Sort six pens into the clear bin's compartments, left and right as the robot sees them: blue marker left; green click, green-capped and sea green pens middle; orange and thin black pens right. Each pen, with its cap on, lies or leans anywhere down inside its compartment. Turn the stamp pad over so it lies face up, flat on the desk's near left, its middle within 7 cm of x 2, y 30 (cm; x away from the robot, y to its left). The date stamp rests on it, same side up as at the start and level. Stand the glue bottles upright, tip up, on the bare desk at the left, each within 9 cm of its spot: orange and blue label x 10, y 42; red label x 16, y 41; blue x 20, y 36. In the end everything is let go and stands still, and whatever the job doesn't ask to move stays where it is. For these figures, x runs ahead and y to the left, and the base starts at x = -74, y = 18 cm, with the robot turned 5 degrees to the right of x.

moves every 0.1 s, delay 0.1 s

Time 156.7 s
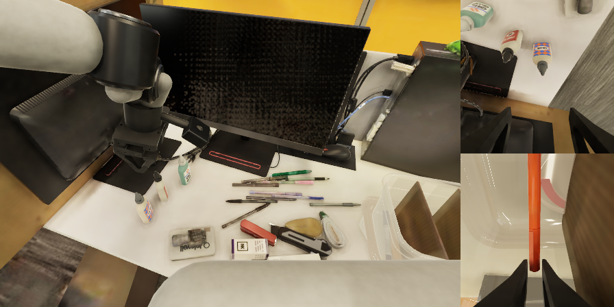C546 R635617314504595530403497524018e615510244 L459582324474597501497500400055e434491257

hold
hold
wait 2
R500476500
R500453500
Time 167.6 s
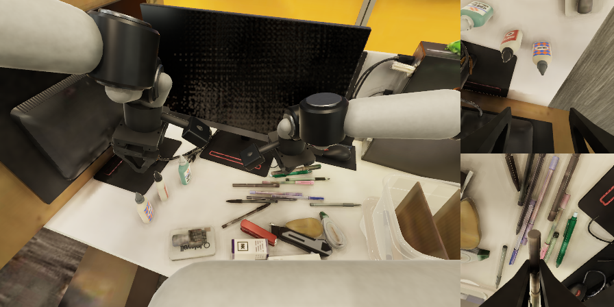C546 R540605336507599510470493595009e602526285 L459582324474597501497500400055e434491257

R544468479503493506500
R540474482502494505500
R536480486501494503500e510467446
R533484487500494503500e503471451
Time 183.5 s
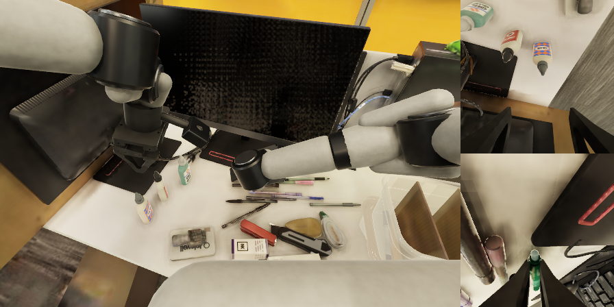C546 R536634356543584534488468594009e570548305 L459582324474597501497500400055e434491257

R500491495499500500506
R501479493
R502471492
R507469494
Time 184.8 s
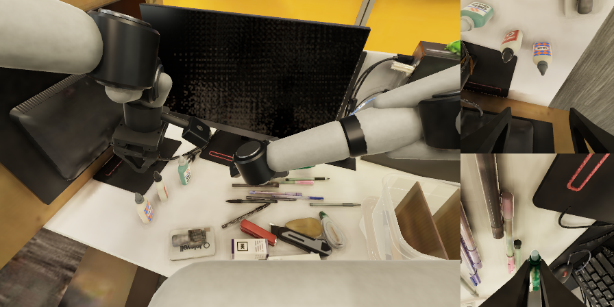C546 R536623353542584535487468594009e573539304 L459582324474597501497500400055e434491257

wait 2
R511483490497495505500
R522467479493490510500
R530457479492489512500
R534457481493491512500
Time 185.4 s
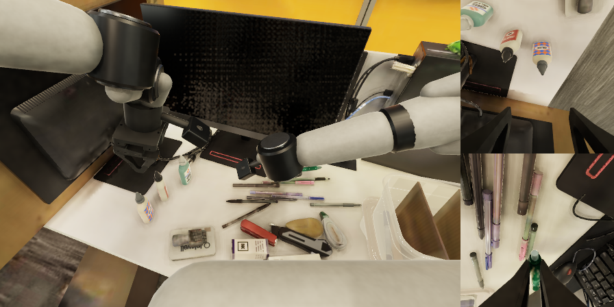C546 R540616346530590531480474594009e586532298 L459582324474597501497500400055e434491257

R532459477492490512500
R531458476492490512500
R534458476492490510500
R535460475493488509500
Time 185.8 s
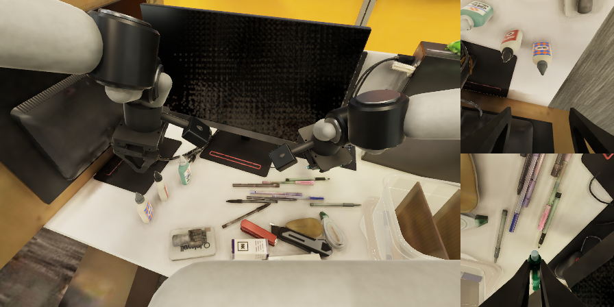C546 R552600335509597522469482593009e606515274 L459582324474597501497500400055e434491257

R533470477495489506500e511472433
R531478481497491503500e503480446
R527482482498490502500
R518488489500494501500
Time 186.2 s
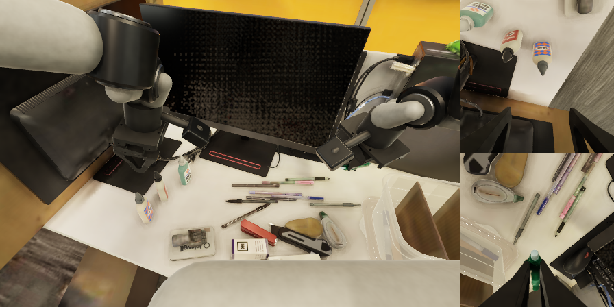C546 R564588324497599514453487587009e612505248 L459582324474597501497500400055e434491257

R521492489500493499500
R524494483499488498500
R534492481501489496500
R523495489501494497500
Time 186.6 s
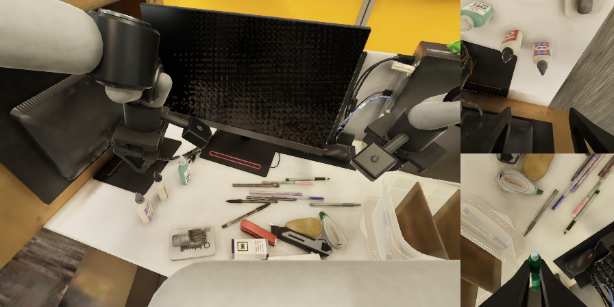C546 R572585319497599513443488581009e611503237 L459582324474597501497500400055e434491257

R520496488501493498500
R525495483501488497500
R534494481501488496500
R522496490501493497500
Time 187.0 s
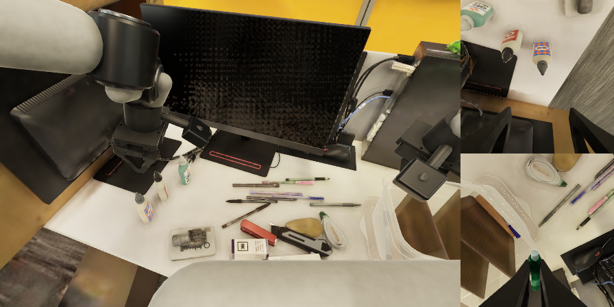C546 R581584312499599512432490573009e610503227 L459582324474597501497500400055e434491257

R518496489501493498500
R523494484501489498500
R533493481501488496500
R521496490501493497500
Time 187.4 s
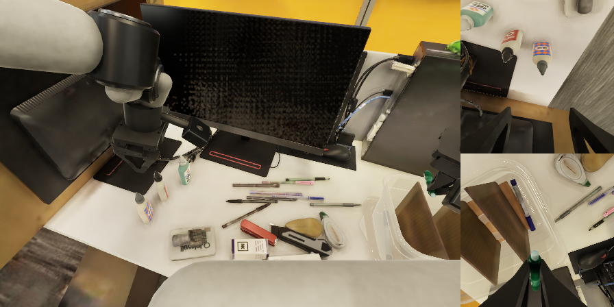C546 R591582305501599512423493564009e608503219 L459582324474597501497500400055e434491257

R518496490502492498500
R524496485501488498500
R532495482501488497500
R526508485500488497500
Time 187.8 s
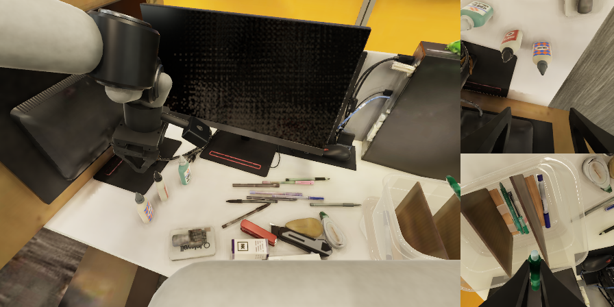C546 R600581299503599513415495552009e606504214 L459582324474597501497500400055e434491257

R520521487499487498500
R515525487498488499500
R506527494498491500500
R500532500497493500500
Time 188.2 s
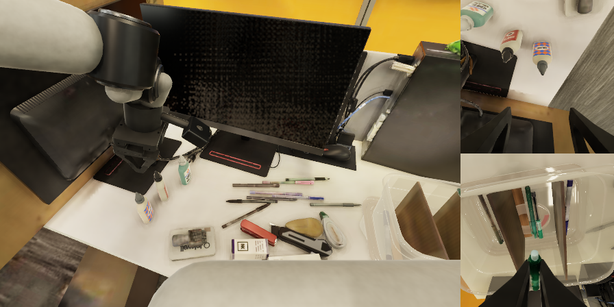C546 R609590294503599513407498538009e606505215 L459582324474597501497500400055e434491257

R498536501497493501500
R499524500498495501500
R500524499498496500500
R500527502498495500500
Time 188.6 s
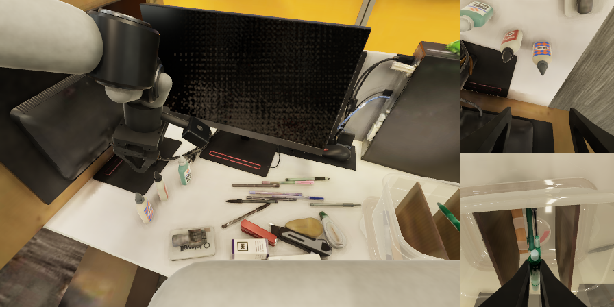C546 R608600294502599511405499532009e608505221 L459582324474597501497500400055e434491257

R498530498497495501500
R499524499498496501500
R500515499498497501500
R500513500
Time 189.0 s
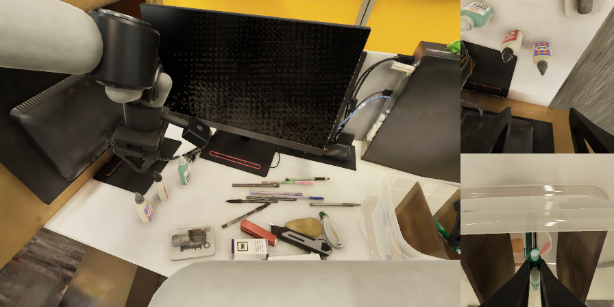C546 R609610294501600508404499527009e610505228 L459582324474597501497500400055e434491257

R499512500
R499512499
R499510499
R500510500
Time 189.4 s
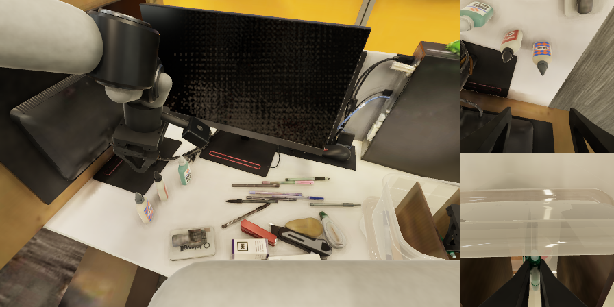C546 R608614294501600508404499527009e611506231 L459582324474597501497500400055e434491257

R499510499
R500509499
R499508499
R500505499
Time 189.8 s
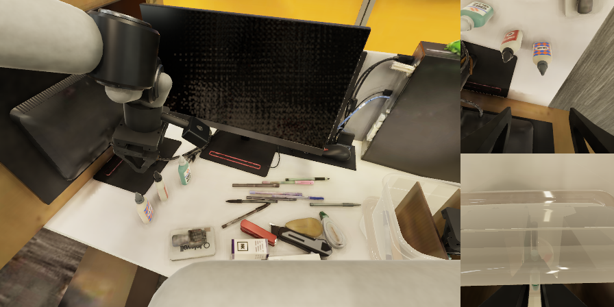C546 R608617294501600508404499527009e612506233 L459582324474597501497500400055e434491257

R500503499
hold
hold
hold
hold
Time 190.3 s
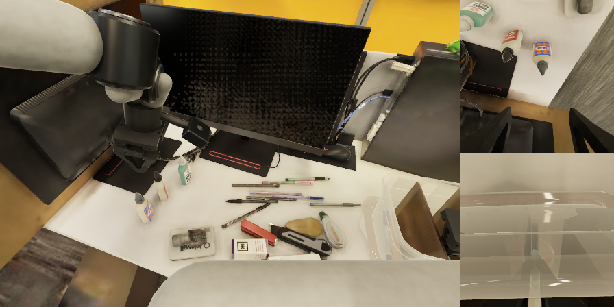C546 R608617294501600508404499527009e612507233 L459582324474597501497500400055e434491257

hold
hold
hold
hold
R500500500500499500514
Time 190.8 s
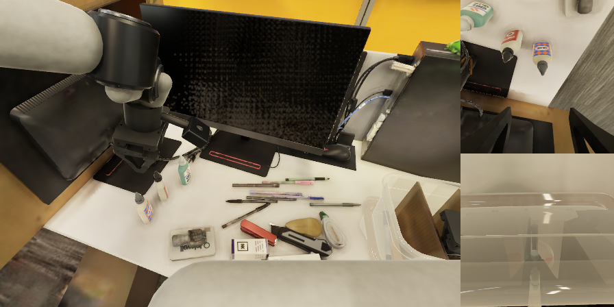C546 R608618294501600507404499526009e612507233 L459582324474597501497500400055e434491257

R500500500500500500511
R499500499500500500507
hold
hold
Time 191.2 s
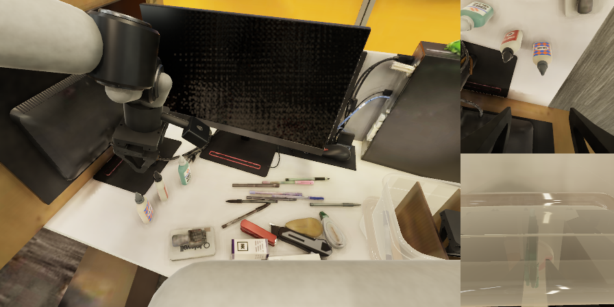C546 R608618294501600508403499526019e612507233 L459582324474597501497500400055e434491257

hold
R500481500
R500461500
R501449504
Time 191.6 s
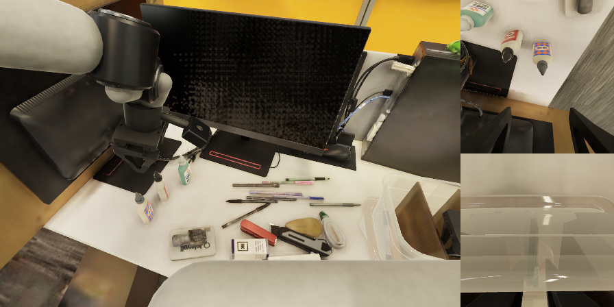C546 R608611293501600506403499525019e611506230 L459582324474597501497500400055e434491257

R501449504
R504452501499500500500
R508453503
R517456506498500500500
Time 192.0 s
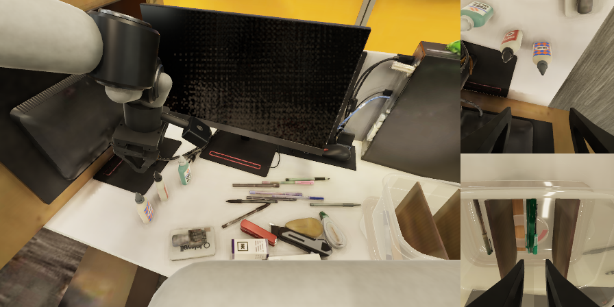C546 R609594294500600506403499525019e609504223 L459582324474597501497500400055e434491257

R524458506496501500500
R516476505
R502494502
R496503497
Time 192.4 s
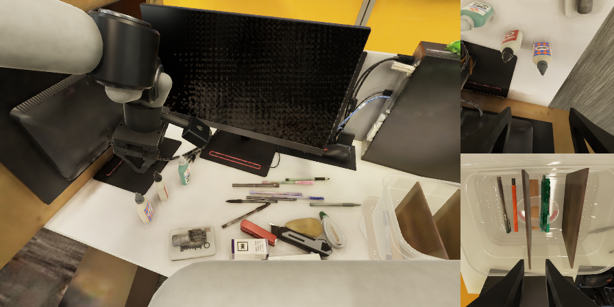C546 R617580297501600504404500527019e609502224 L459582324474597501497500400055e434491257

R497501498
R498501498
R498501498
R498501498
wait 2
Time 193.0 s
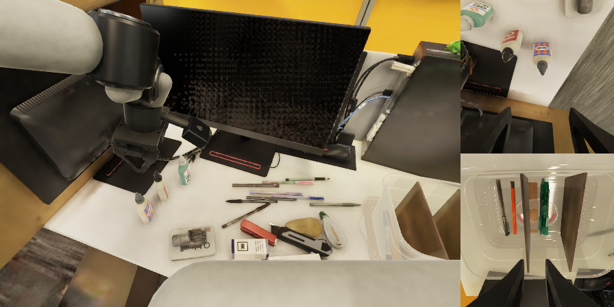C546 R616581297501600503404500526019e609503224 L459582324474597501497500400055e434491257

hold
hold
hold
hold
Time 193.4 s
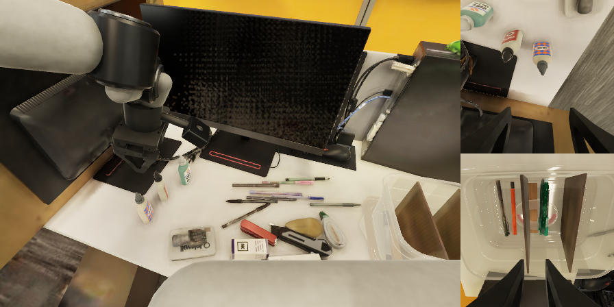C546 R616581297501600503404500526019e609503224 L459582324474597501497500400055e434491257

hold
hold
hold
hold
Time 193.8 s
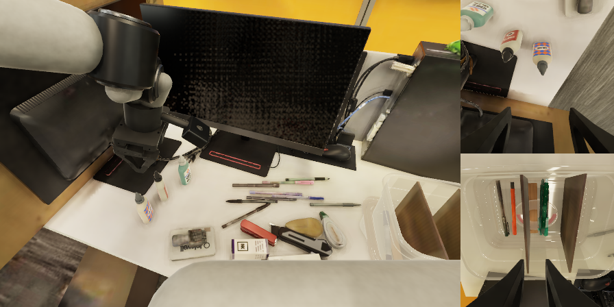C546 R616581296501600503404500526019e609503224 L459582324474597501497500400055e434491257

hold
hold
hold
hold
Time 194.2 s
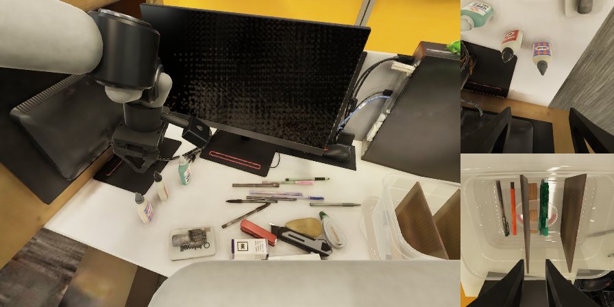C546 R616581296501600503404500526019e609503224 L459582324474597501497500400055e434491257

done
